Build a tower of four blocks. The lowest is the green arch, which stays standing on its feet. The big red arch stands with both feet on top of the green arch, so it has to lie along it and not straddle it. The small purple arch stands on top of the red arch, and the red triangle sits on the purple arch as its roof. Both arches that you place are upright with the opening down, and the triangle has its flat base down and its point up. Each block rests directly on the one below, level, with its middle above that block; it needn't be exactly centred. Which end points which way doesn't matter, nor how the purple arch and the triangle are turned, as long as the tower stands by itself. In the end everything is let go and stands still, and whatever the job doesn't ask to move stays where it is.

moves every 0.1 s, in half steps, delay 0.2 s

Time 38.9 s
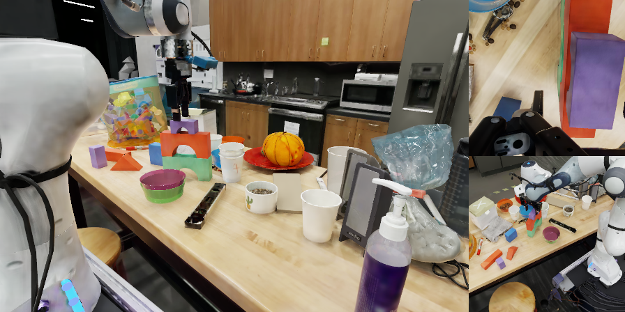C519 R460537451498600502483501401067e438424344

R416492517493500494500
R417504520493500494500
R418510524493500494500
R419516528493500496500
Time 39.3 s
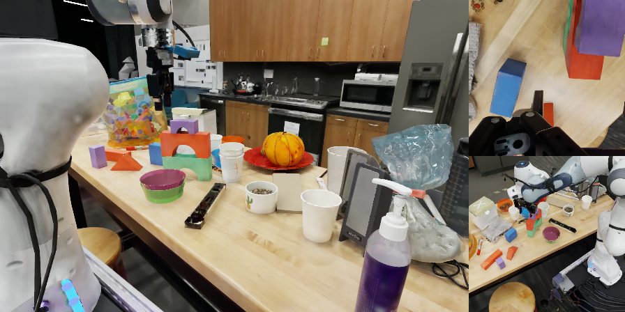C519 R446531455498600503486502401067e437424342

R416522532495502496500
R418524532494502498500
R417532534
R418538537497502497500
